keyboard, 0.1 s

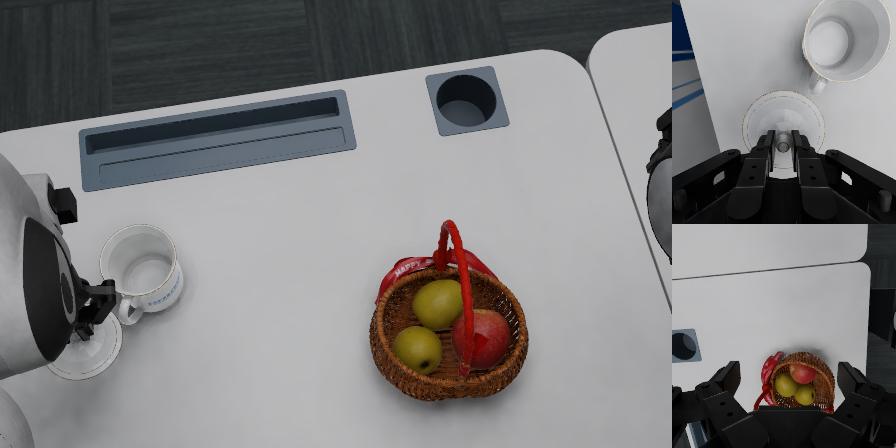R 309 708 306, -2 100 3, 10 3 -99, 85. L -283 870 240, 0 100 -9, 98 1 19, 15. Camera 1033, 0 92 38, 100 0 0

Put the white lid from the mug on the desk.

L> d1 f20 s5 i1 e1 x15
